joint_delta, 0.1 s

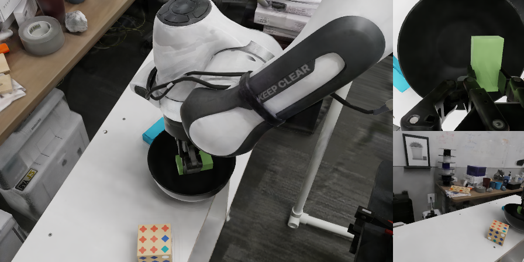R joints -2 14 5 -127 -2 142 -36, 549 29 90, 0 0 -100, -64 77 0, 32. Camera 324 435 790, 28 -54 -79, -89 -45 0

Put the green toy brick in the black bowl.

R503559494504488552507468
